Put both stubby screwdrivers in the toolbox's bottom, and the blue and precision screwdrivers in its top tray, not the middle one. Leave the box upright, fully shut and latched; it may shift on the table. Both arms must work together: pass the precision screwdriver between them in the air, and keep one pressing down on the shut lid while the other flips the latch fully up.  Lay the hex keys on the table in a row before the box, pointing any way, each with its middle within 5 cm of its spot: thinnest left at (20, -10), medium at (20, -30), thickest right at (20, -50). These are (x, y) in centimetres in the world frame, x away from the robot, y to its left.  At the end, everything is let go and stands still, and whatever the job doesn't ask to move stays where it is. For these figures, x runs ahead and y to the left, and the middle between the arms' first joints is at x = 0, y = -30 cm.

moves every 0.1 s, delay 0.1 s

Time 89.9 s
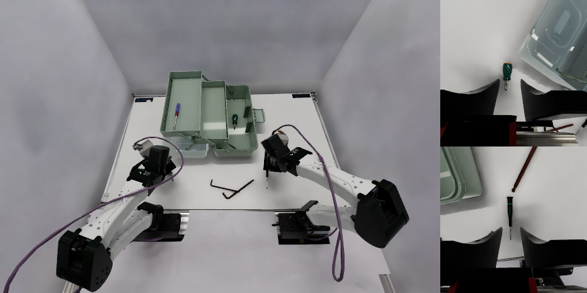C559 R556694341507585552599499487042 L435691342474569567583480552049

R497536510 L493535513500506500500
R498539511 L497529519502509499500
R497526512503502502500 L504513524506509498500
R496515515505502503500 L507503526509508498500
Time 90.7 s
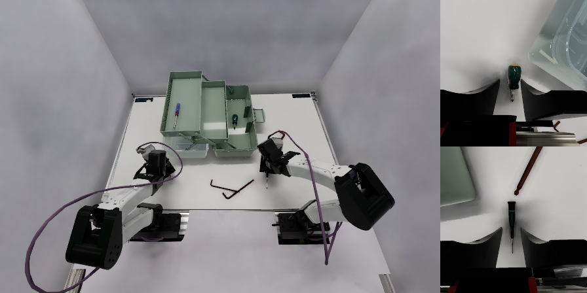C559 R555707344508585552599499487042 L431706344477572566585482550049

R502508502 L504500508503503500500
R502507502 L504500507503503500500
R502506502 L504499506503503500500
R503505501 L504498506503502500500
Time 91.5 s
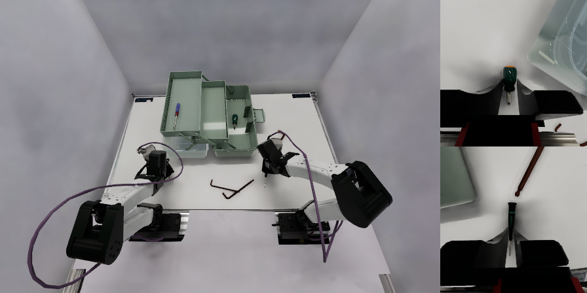C559 R554708345508585552599500486011 L431708345477570567585481549031

R503503499 L502497504501502500490
R503503498 L502497504501502500490
R502496495 L503490501
R502488493 L503482499
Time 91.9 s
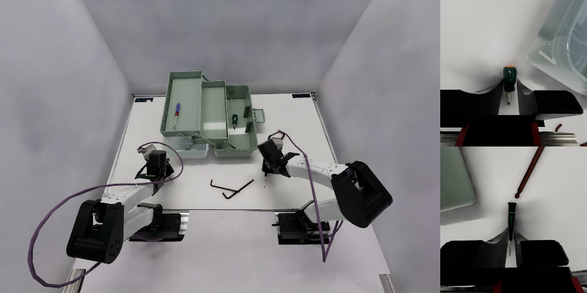C559 R555708345507584554599501485011 L431708346478570568586481548031

R501474490 L504469494
R500460488 L505458491
R497462493 L504467491
R495470499 L500484489496498500490
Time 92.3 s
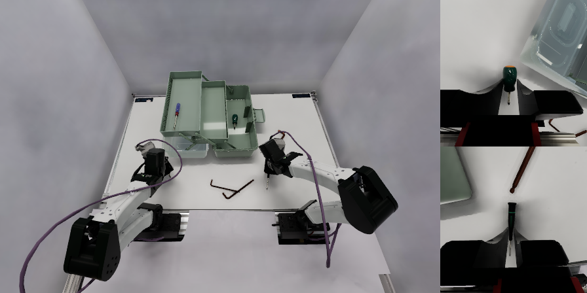C559 R557706342509586551599498485011 L432700346479567571587479545031

R496484498 L497502488493497500490
R496491497 L497506489493497500490
R494490500 L498501494497497500490
R493490502 L498498497499497500490
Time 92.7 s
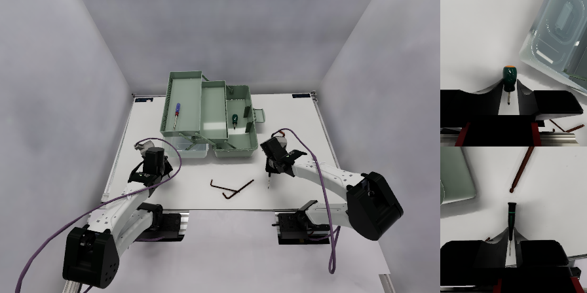C559 R557701342509586551599498485011 L433697344480569570587480545031

R494490504 L499496499
R496491504 L499495501
R498494503 L499495502
R499497501 L499496502
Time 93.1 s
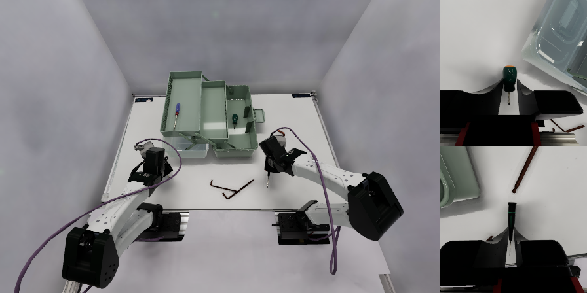C559 R555699342508585551599499486011 L433697343479570568586481547031

R499498501 L500498501
hold
hold
hold
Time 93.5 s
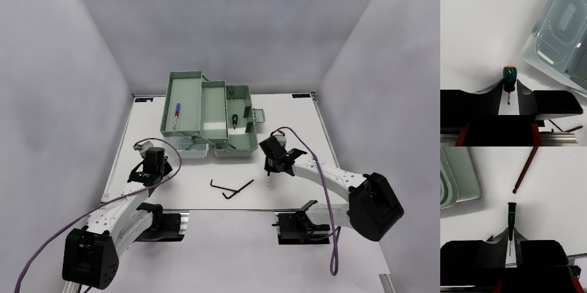C559 R555698342508585552599499486011 L432696343478569569586480547031

L505482496498500498490
L510465490497500497490
L523449486496500496490
L532447480493500496490
L540459474488499497490
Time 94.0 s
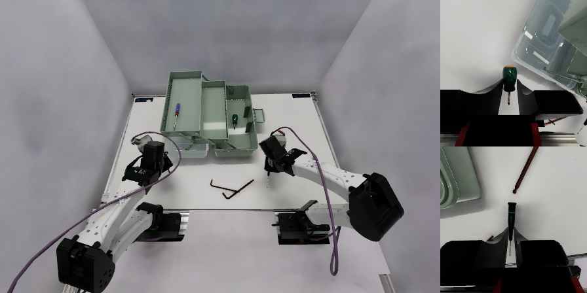C559 R555698342508585552599499486011 L438682344483568572586475544031

L542470473485497498490
L536482477486495500490
L530489482488494502490
L525491487491494503490
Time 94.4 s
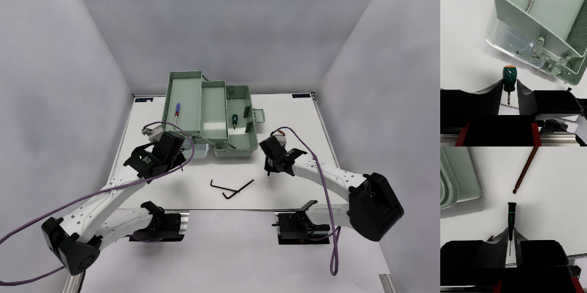C559 R555698342508585552599499486011 L456668340491574567588474541031

L514495491494494503490
L517495495495496503490
L520494498496496503490
L529491501496498504490
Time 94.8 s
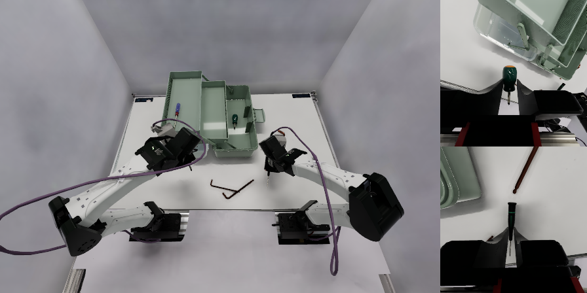C559 R555698342508585552599499486011 L465663338490577563587476544031

L523495501497499503490
L520497503497499504490
L520497505497499505490
L530493509497501505490
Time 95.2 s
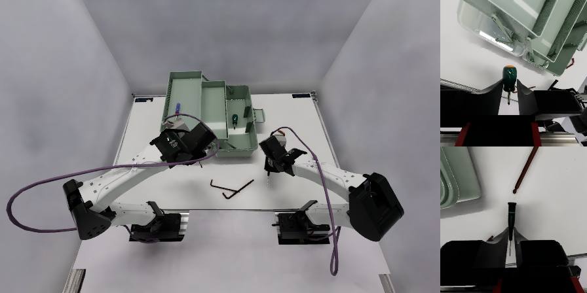C559 R555698342508585552599499486011 L475660340491578562587475543031

L523497507498501505490
L521500509498501506490
L520500511498501506490
L528497516498502506490
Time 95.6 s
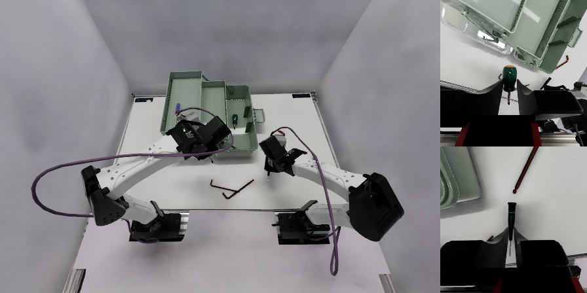C559 R555698342508585552599499486011 L485657343493578562588476541031

L521500512498502506490
L519502514498503507490
L518503516498504508490
L525501522499505508490
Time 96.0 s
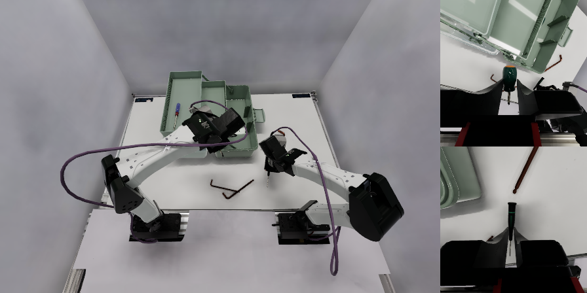C559 R555698342508585552599499486011 L497654349494578562589476539031

L518505517499505508490
L515508518498506510490
L515509521499506511490
L522506529499507510490
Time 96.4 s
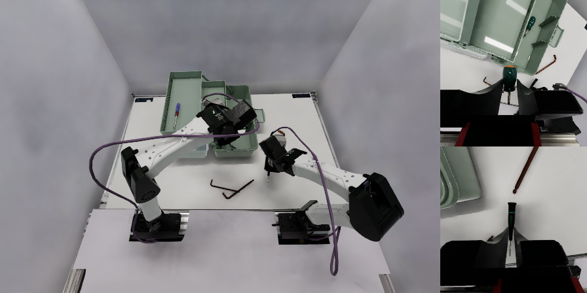C559 R555698342508585552599499486011 L506653356495578563590477536031

L514510522499506510490
L511515522499507511490
L508516525499507512490
L514514534500508511490
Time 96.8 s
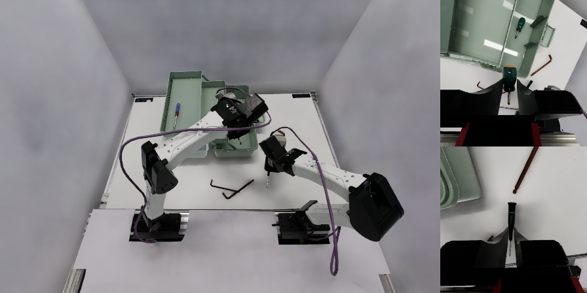C559 R555698342508585552599499486011 L515654362497576564593479530031

L508515530500506510490
L503523529499506512490
L501527529499507513490
L507528535501508512490
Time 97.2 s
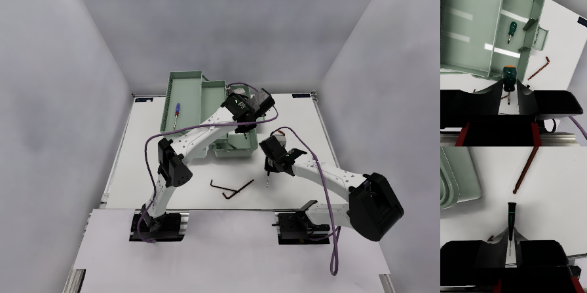C559 R555698342508585552599500486011 L522656370497575566595482525031

L502526528500506511490
L499533527501506511490
L498535526502507510490
L499539530504509510490
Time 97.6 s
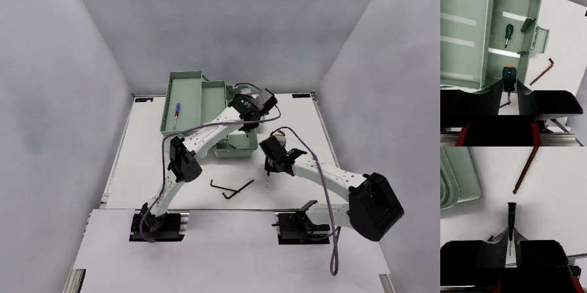C559 R555698342508585552599500486011 L526664378496575566598489518031

L497535526503507509490
L496538525504507509490
L495541523504508509490
L493551522504509511490
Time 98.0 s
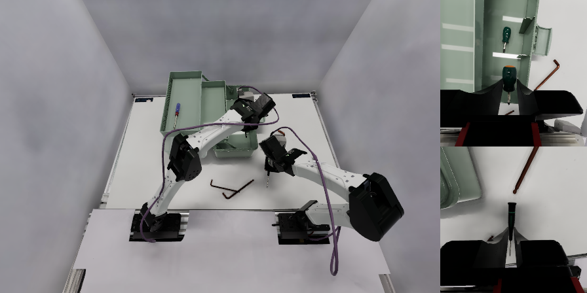C559 R555698342508585552599500486011 L526673383497573568599494511031

L493538519504507508490
L493532519506507507490
L493531519507508507490
L490537516506508508490
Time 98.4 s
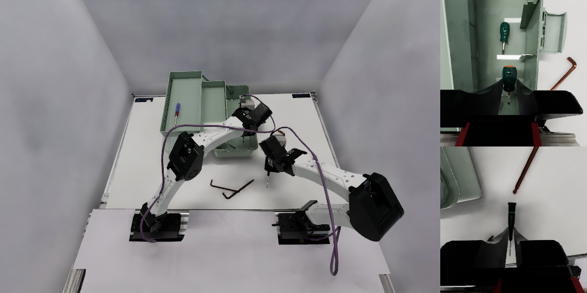C559 R555698342508585552599500486011 L526686385496572569600502503031

L489531514506507508490
L491523515506506506490
L492517514506505505490
L491516512505504505490
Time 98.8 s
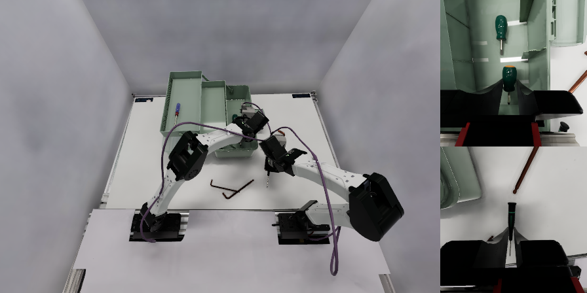C559 R555698342508585552599500486011 L525696387498570572600508496031

L489517510504503506490
L489517509503503506490
L489515508502502505490
L488517507501501505490
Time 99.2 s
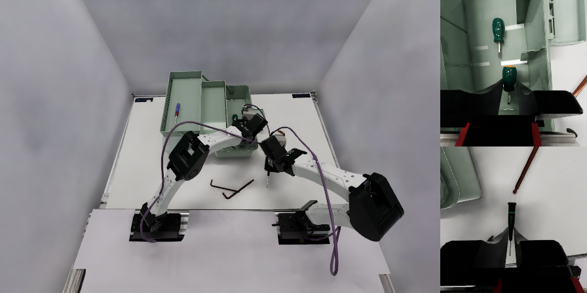C559 R555698342508585552599500486011 L526698388499567574599509493031

L487519506500500505490
L487522505500500505490
L486523504500500505490
L485522503499500506490
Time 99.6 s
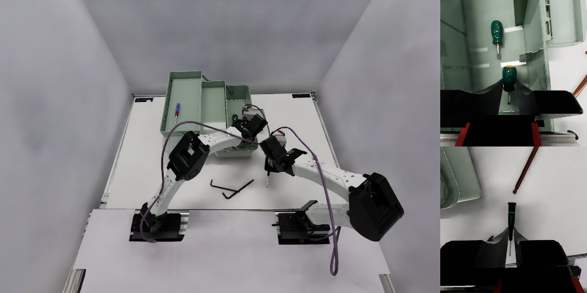C559 R555698342508585552599500486011 L526699389500566576599509492031

L486520504499500505490
L487517504499499505490
L487516504499499505490
L486516504499499505490
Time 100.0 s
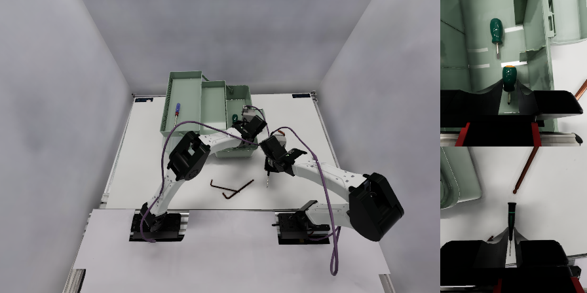C559 R555698342508585552599500486011 L526700389500565576599510491031

L487515503499499505490
L491510502499500503490
L497504501
L501498500
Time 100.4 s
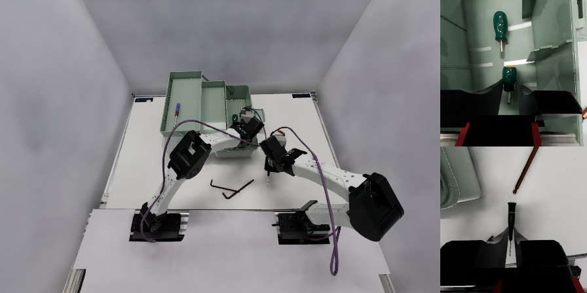C559 R555698342508585552599500486011 L522704390497566575599514492031

L503497499
L502498499
L502497499
L502498498
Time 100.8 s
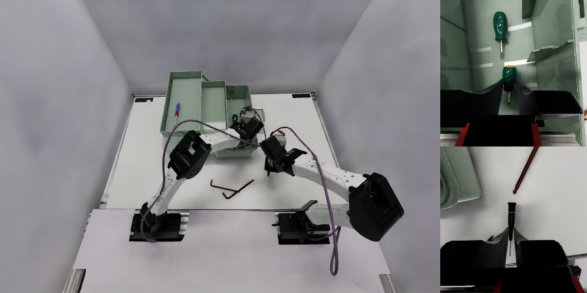C559 R555698342508585552599500486011 L522705390497566575599514492031

L502498498
L501498498
L501497499
L502497499
L502496500
L502496500
R500488498501500505490 L502496500500500499519
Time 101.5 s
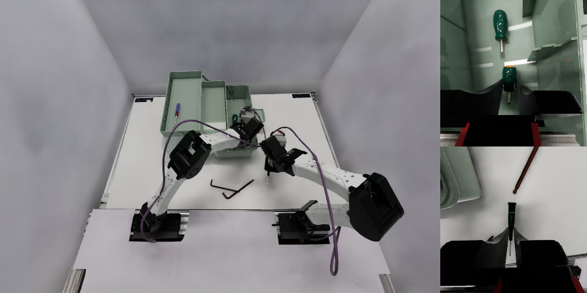C559 R555698342508585552599500486011 L522705390497566575599514492031

R500477496502499511490 L502496500500500499519
R500467494503498518490 L502491498500500499517
R501465492502497522490 L502485496
R502469491500496523490 L505472497497499495500
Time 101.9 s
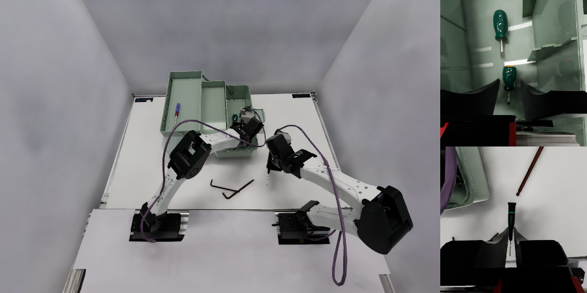C559 R555690343498581558598512486011 L522705390497566575599514492049

R500474490498493524490 L507459499493497490500
R494476494498492524490 L512446501490495483500
R489474497499490525490 L515440501487493478500
R478473501501489526490 L509442500485492476500
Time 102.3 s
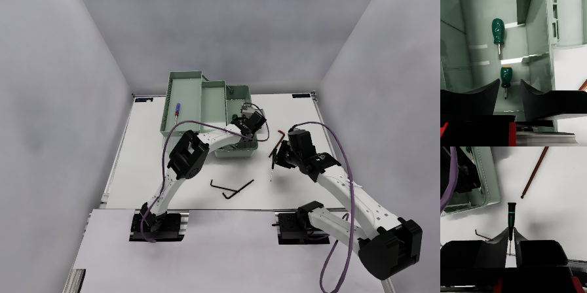C559 R557680343481576562593535486010 L526696390502569572600506492049

R472473504502489527490 L504448498482491476500
R467474506503489527490 L502454493482492477500
R465473509504491528490 L504457490482493478500
R471477509504493524490 L503473488485494483500
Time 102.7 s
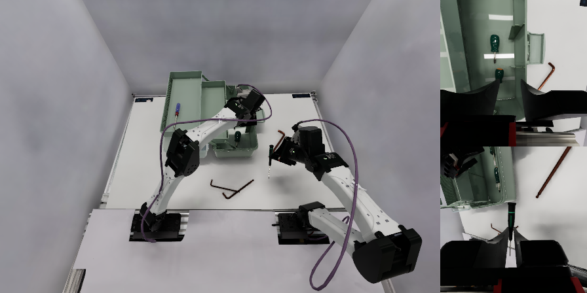C559 R553674344463570561585552492010 L529679393513573567599483499049

R471479510504494523490 L503477487485495484500
R472482510503494523490 L502481487485495484500
R475488508502495521490 L501481489487495485500
R474491507501495522490 L499475490490495483500
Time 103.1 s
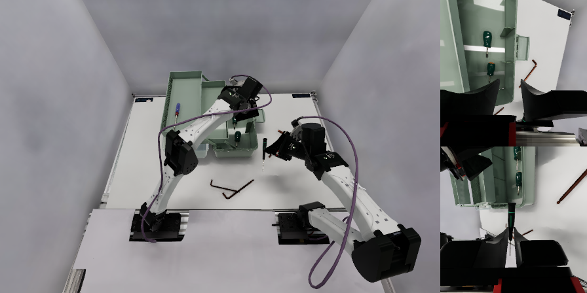C559 R545666347446556563572570500010 L532664391525575561593464506049

R472493507500494522490 L495474487491495482500
R473493507501494521490 L494470485492496482500
R472491508501494522490 L490457481497497478500
R470489506502493522490 L488450480501497475500
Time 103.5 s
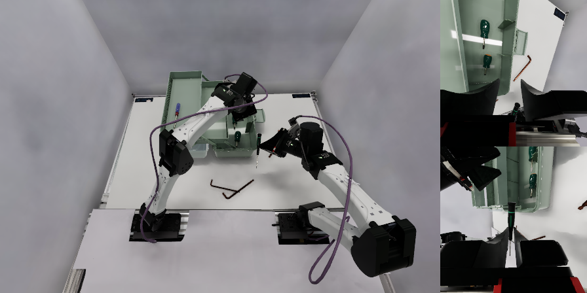C559 R539663351437544564559581502010 L530660387532577555588454514049

R471489504503493521490 L487457479502498476500
R471487504503493521490 L487461479505499475500
R472485504504493522490 L487468479507500474500
R474485504503493521490 L486479479506501476500
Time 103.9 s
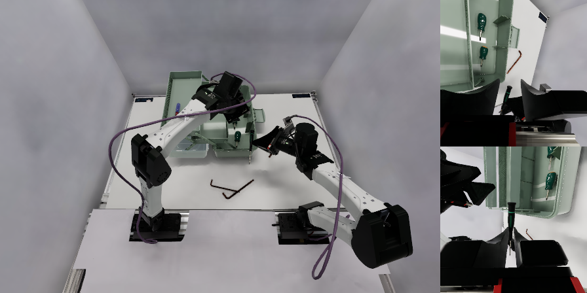C559 R532660354428531563544590506010 L522650378543570557578439516049

R482489501503494516490 L487481478508503476500
R489493497502495510490 L489481478511504474500
R495495495502496506490 L491485478511505477500
R496500493500496504490 L495490475512506477500
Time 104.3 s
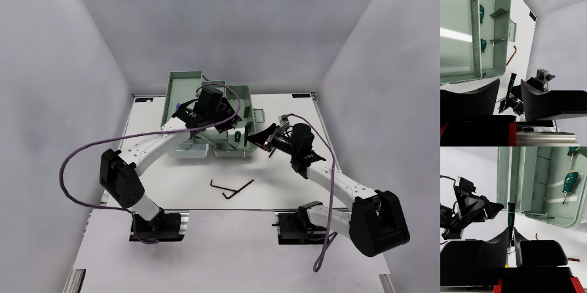C559 R527657356424519562532594510010 L514650368555559559566426512049

R497504493499496503490 L501491474514508476500
R497506492499496502490 L503495478513508479500
R498507493499496501490 L516500482514509480500
R498506496499497500490 L529500488516511479500
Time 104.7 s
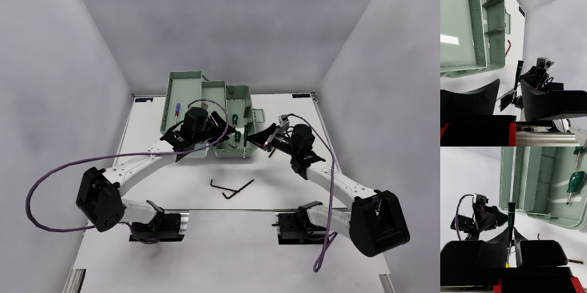C559 R526656355422517561529595511010 L511653359566544561554416502049

R499503498 L529499492513509483500
R500502500 L531497500509508487500
L531492511506505491500
L525493512504504493500
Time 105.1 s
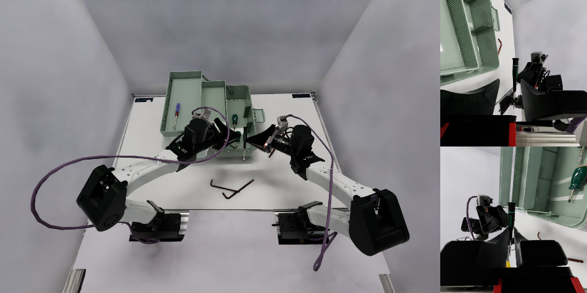C559 R526657354421517559528595511010 L516656357573530561544411491049

R501501501 L524494512502503495500
R501501501 L523490511503503494500
L524490512503503495500
R501501501 L519493509502502496500
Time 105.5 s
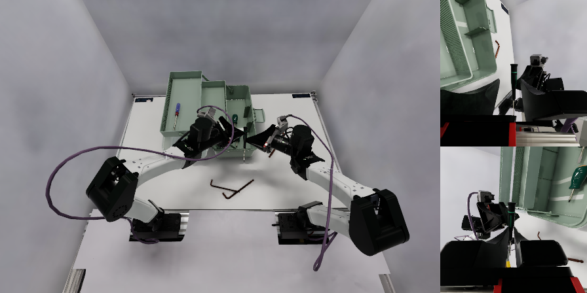C559 R526657354421517559528595511010 L520657360574528561543410489049

L517495508501502496500
L516495507501502496500
L517495508501502496500
L517496508501502497500
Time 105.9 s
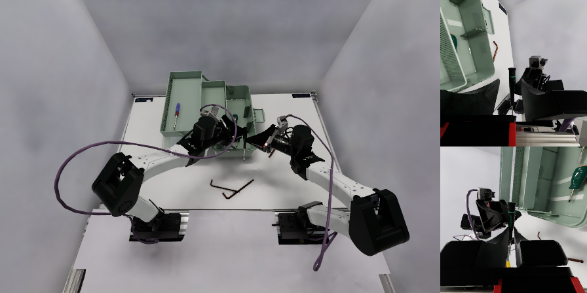C559 R526657354421517559528595511010 L523657362575527560541410488049

L516496507501502497500
L516495507501502497500
L514495506501502497500
L512495505501501497500
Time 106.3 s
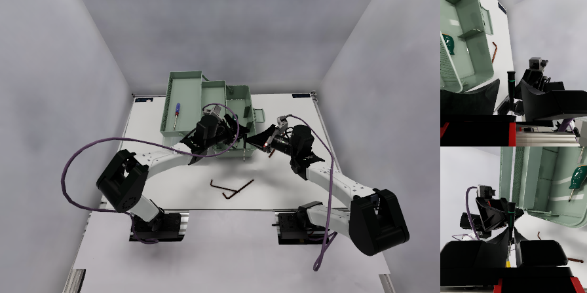C559 R526657354421517558528595511010 L526658364576526560541410488049

L510495504501501497500
L510495503501501497500
L509496503501502497460
L509496503500502497460
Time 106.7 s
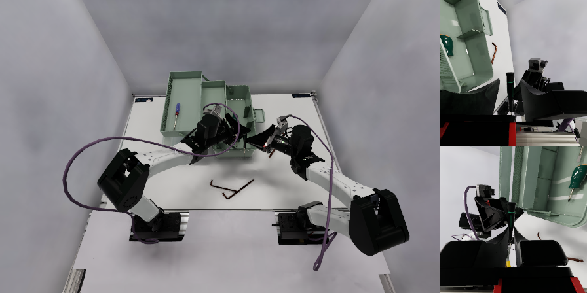C559 R526657354421517558528595511010 L526657364576526560541410488044

L508496502500502498467
L506496501500501498489
L504496500500501498489
R498499498 L503496499500501498489
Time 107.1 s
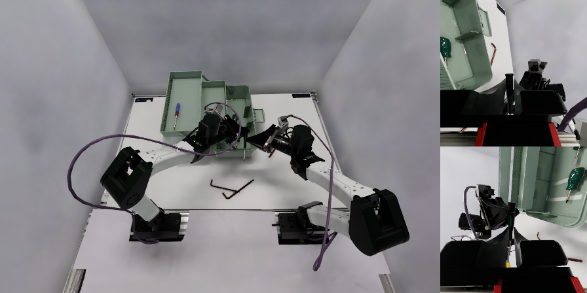C559 R526657355422518560529595510010 L527658365576526560540409488017

R498499498 L503496499
R498499498 L503496499
R498499498 L503496499
R498499498 L502496498
R498499498 L502496498
R498499498 L502496498
R498499498 L502496498
R498499498 L502496498
R498499498 L502496499
R498499498 L502496499
R498499498 L502496499
R498499498 L502497498
R498499498 L502497498
R498499498 L501497498
R498499498 L501497498
R498500498 L501497498
R498500498 L502497498
R498500498500499501531 L502497498
R498500497500499500531 L502497498
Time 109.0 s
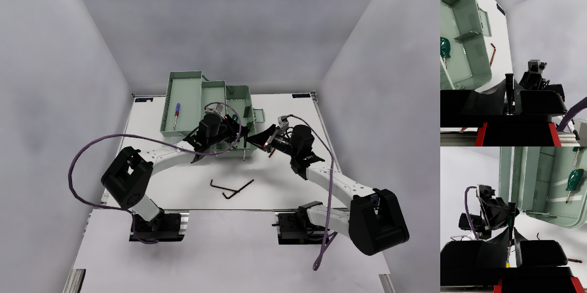C559 R526657355422517560529595510011 L528657366576525560540409488017

R499500498499499500527 L501498498
R503501503 L494507503500498503490
R506501506499505499500 L489515507499496506490
R506501506499505499500 L490516506499496506490
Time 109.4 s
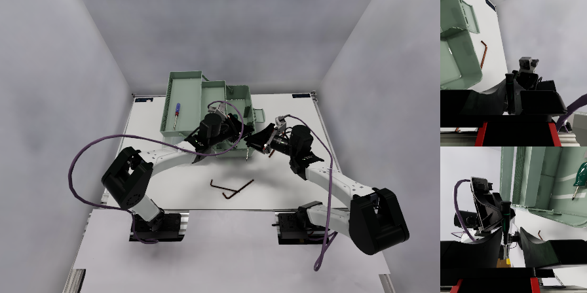C559 R524657353419516556527595512040 L531652363580519557533407485017

R505501506499505499500 L491516505498497506490
R509500501499504500500 L491516504498497506490
R513498497 L492514503499497505490
R521496489 L493512502499498504490
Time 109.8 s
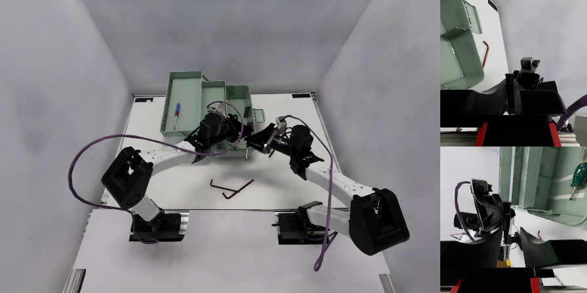C559 R525657353420517558528595511040 L530654364579521558535408486017

R527498482 L496508500
R530504479494500495500 L498504500
R531509480489499491500
R529518488484499486500
